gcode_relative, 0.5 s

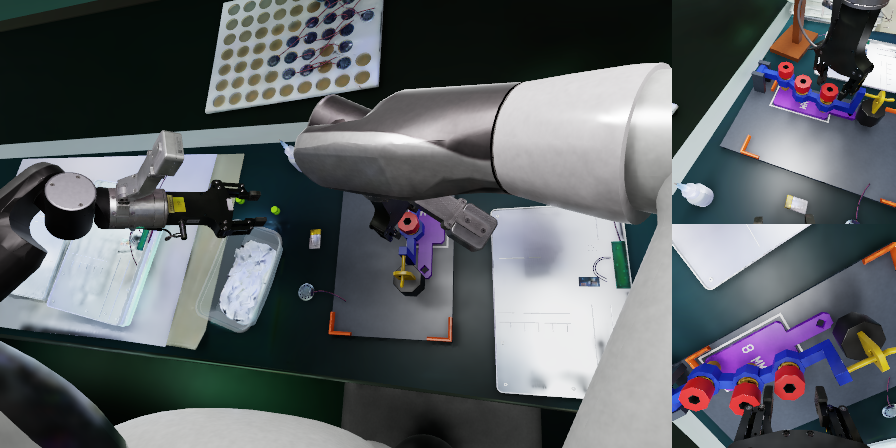R 372 -33 110, -2 3 -100, -88 47 3, 40. L 375 200 150, 26 -62 -74, -92 -39 0, 40. Camera 145 -199 773, 29 36 -89, 11 -93 -34

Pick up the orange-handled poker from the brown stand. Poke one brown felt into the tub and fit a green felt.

T1 G91 G1 X-5.0 Y-26.5 Z23.4 A24.0 B15.5 C-22.0 S39.8
T2 G91 G1 X16.9 Y-114.3 Z-16.6 A0.8 B0.5 C12.0 S40.0
